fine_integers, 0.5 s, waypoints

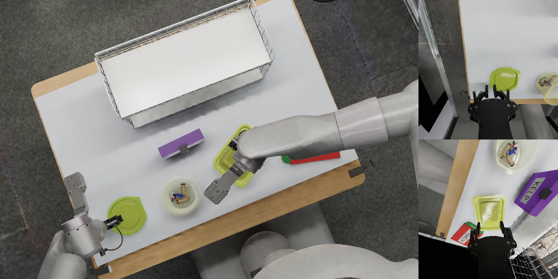R 304 -22 114, 0 1 -100, 87 50 0, 58. L 274 382 51, 0 0 -100, 7 -100 0, 15. Camera 285 88 1378, 7 -3 -100, -38 -92 0
30384,-2245,11396,-15680,-27152,-139,5812,27429,38153,5118,31363,1052,70,1457

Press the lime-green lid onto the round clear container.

30385,-2243,11390,-15774,-27072,-219,5776,27333,38192,2650,31332,1018,107,1800
